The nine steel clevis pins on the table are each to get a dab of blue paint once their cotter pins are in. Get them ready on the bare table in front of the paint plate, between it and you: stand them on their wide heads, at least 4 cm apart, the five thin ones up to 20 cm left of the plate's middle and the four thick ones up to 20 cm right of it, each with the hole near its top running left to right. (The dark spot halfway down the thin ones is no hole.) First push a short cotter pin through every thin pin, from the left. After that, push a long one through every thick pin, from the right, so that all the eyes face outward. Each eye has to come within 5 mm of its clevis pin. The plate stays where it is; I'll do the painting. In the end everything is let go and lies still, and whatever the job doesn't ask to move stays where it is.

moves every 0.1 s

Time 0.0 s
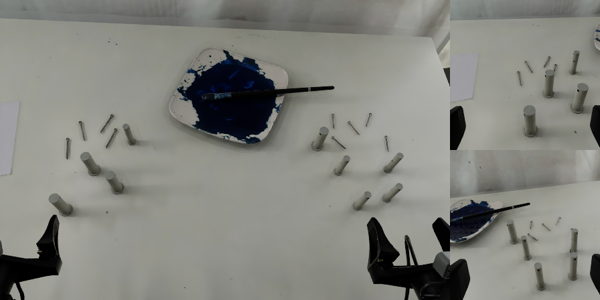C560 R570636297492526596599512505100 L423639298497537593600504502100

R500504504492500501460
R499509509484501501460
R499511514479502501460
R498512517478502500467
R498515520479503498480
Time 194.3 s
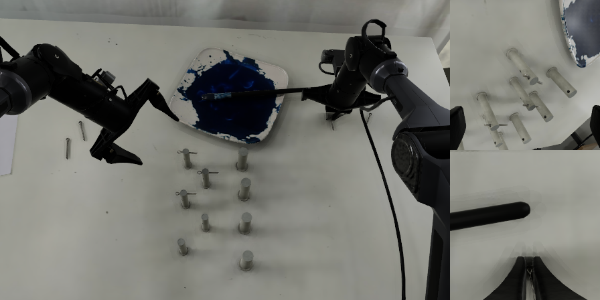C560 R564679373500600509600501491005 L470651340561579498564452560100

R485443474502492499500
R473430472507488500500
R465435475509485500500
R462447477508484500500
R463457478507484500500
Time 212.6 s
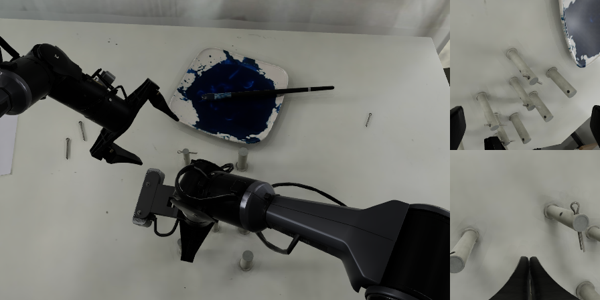C560 R490666308493598519521483596000 L470651341561579498564452560100

R508499500
R508498501
R505498502
R502498503
R500498503
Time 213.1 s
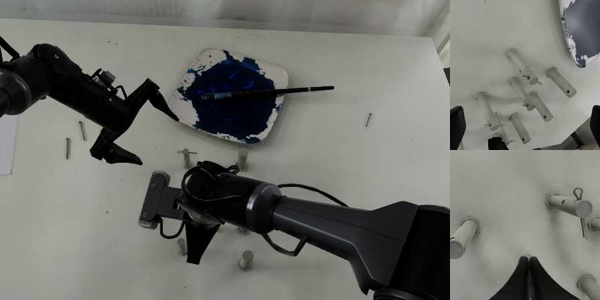C560 R492667308493598518521483596000 L470651341561579498564452560100

R500498503
R500498503
R500498503
R500498502
hold
hold
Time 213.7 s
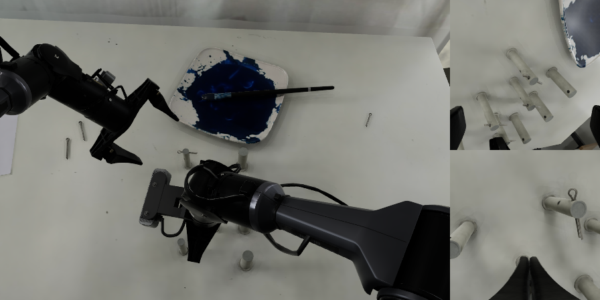C560 R492666308492598519521483596000 L470651341561579498564452560100

hold
hold
R501496499495496499528
R502493499491492499528
R505493497489491498517
R508496494489492498500
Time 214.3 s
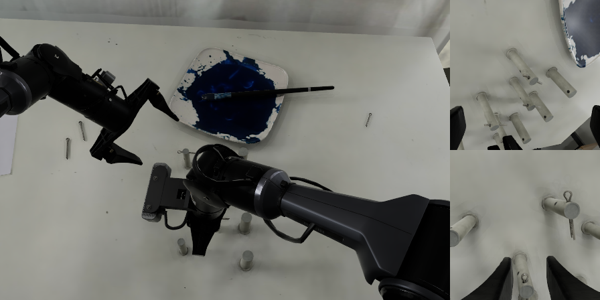C560 R492664309490599514514488598027 L470651341561579498564452560100

R508499493491494498500
R508500494493495498500
R508500494494496499500
R508499495494497499500
R508499494494497499500
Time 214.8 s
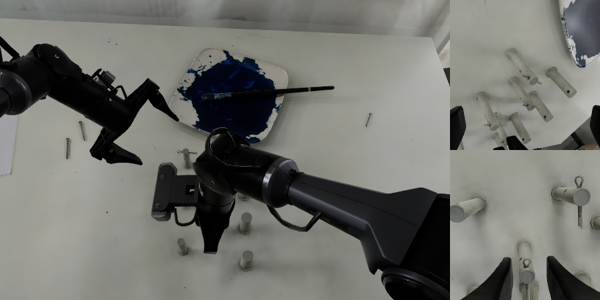C560 R496664308490599504507496600027 L470651341561579498564452560100

R507500494495498498500
R504500494497499498500
R503501495
R502500495
R502500495
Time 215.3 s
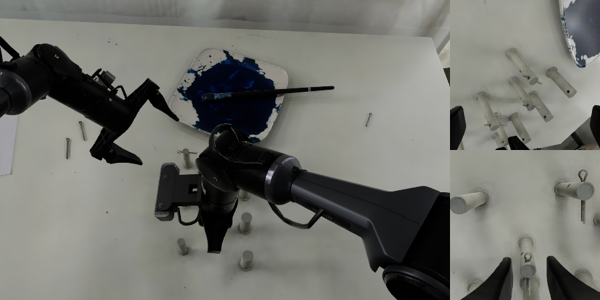C560 R497664308491600502505498600027 L470651341561579498564452560100

R502500495
R501500496
R500500497
R500500498
hold
